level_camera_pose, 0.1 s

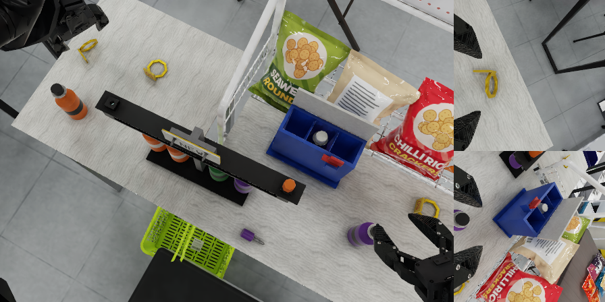R 302 766 78, -20 71 68, 96 -1 29, 61. L -337 886 517, -16 96 22, 81 0 59, 80. Camera 975, 0 96 26, 100 0 0
R576692269480571568596499529061 L416722379484596522581500559080

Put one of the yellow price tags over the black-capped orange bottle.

R576692269480571568596499529062 L416722379483596522581501559080
